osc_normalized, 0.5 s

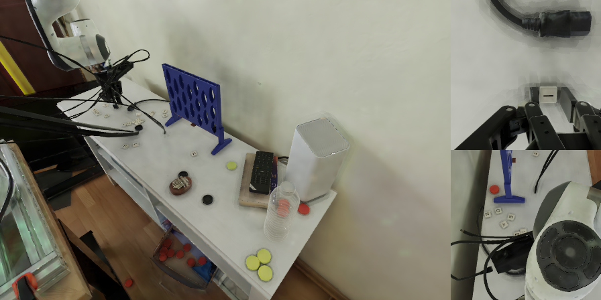R 467 417 14, 0 0 -100, -84 -54 0, 29. Camera 186 -575 569, 50 52 -69, 70 -71 -3

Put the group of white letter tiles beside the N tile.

[-0.002, -0.002, 0.001, 0.000, 0.000, 0.000, 0.36]
